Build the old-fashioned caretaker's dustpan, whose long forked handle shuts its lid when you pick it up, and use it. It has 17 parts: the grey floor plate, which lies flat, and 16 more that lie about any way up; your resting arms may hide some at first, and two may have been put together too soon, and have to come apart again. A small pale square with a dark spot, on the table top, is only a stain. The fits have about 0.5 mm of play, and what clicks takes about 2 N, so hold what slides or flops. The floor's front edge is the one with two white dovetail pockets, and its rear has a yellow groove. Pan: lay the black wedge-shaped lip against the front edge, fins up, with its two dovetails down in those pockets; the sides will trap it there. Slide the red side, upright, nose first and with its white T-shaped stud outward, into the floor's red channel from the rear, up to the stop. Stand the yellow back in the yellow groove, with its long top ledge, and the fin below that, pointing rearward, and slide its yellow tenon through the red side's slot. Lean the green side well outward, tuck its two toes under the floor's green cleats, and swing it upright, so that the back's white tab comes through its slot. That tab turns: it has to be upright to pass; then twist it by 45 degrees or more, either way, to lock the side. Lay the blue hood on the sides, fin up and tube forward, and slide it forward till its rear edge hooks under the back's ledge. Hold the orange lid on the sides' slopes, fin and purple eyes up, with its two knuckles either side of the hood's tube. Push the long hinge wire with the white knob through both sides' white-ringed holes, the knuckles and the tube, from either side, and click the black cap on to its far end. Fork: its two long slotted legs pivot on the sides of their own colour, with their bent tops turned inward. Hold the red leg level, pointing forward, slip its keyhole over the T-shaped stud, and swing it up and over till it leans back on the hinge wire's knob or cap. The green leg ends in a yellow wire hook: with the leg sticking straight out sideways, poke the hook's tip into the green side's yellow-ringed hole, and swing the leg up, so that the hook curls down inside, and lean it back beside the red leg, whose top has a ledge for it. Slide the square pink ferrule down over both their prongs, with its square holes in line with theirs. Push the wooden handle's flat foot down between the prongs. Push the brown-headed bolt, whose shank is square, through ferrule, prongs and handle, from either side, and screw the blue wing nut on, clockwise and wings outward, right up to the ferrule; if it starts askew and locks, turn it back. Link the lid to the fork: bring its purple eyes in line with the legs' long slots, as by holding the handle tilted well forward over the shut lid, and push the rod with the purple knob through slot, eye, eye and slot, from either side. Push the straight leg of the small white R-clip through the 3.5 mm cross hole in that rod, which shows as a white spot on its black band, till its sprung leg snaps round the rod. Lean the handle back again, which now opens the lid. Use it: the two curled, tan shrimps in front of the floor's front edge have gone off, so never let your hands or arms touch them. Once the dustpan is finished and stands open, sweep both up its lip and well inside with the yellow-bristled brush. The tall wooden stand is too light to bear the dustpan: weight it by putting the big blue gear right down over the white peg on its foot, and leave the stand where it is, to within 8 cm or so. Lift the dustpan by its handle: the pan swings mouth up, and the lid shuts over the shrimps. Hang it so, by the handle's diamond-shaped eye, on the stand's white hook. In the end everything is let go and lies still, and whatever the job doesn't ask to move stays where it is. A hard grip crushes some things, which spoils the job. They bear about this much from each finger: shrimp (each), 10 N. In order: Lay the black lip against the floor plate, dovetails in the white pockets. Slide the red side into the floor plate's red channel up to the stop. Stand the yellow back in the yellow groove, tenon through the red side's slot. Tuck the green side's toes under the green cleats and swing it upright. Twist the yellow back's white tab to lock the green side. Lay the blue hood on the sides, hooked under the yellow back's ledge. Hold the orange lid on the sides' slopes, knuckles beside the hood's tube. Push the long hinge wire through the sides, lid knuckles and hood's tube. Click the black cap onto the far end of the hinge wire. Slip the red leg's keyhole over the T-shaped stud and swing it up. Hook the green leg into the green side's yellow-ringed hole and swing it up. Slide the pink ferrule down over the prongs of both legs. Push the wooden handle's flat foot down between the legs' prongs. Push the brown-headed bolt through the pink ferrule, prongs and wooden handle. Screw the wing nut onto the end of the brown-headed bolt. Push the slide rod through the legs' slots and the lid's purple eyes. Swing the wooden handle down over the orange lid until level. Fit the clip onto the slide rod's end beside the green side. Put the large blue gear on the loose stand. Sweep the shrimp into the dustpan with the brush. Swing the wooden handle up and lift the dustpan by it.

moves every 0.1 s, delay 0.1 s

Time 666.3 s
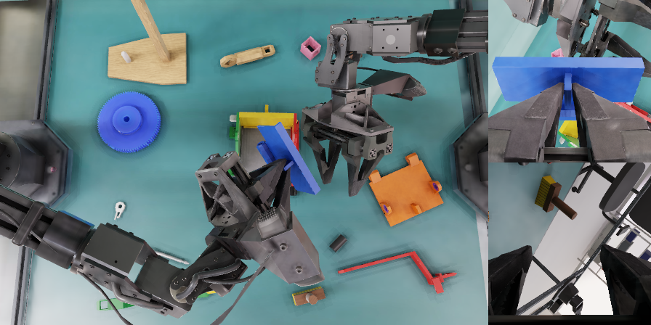C577 R530654275507561421551430450053 L506626281555544571548553430004

R520528499519485500500
R519527502519485501491
R517525503519484502491
R515524506519484502495
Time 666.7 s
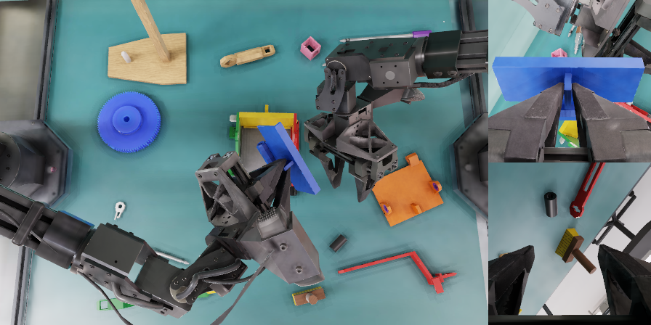C577 R535663275517575437558440445047 L506626281555544571548553430004

R514522507518483503500
R513520509518482503500
R511518510518482504500
R508516510517482505500
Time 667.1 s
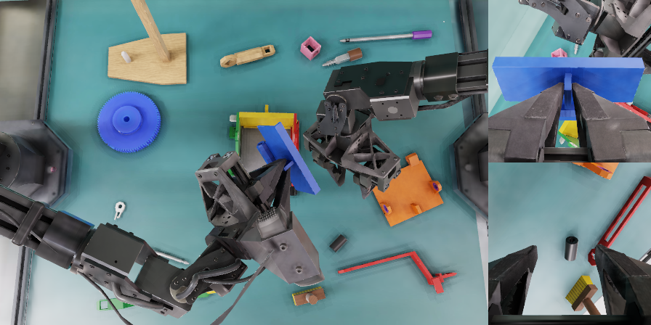C577 R539672278526589462571456445044 L506626281555544571548553430004

R507514511517482505500
R505512512516481505500
R503510512516480506500
R500509511515480506500
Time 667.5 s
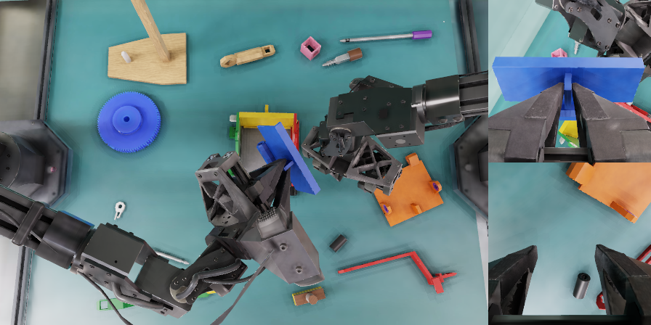C577 R540677281526595482581468451044 L506626281555544571548553430004

R498507511515480506500
R496506511515479506500
R495505510515479507500
R492503508514479507500
